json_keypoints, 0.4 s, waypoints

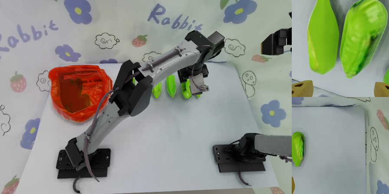R 277 -357 310, 46 -1 -89, -1 -100 1, 94. L 314 -143 98, 16 -23 -96, -11 96 -25, 55. Camera -51 93 640, 45 -4 -89, -4 -100 3
{"right": {"points": [222.0, -355.2, 416.2, 277.4, -299.9, 308.9, 276.7, -413.9, 310.3]}, "left": {"points": [294.1, -115.1, 212.8, 309.5, -106.7, 88.3, 317.9, -178.9, 107.1]}}

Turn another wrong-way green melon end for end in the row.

{"right": {"points": [222.0, -355.2, 416.4, 277.5, -299.9, 309.1, 276.7, -413.9, 310.5]}, "left": {"points": [296.0, -111.3, 179.9, 309.4, -99.0, 55.6, 316.9, -171.5, 71.6]}}
